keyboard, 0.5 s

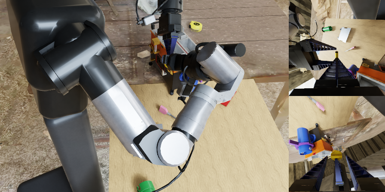R 90 637 769, -38 62 69, -92 -35 -20, 62. L 89 630 789, -5 73 -69, -37 62 69, 3. Camera 895, 0 73 69, 100 0 0

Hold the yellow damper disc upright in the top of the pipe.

R> d16 r27 s29 L> x3
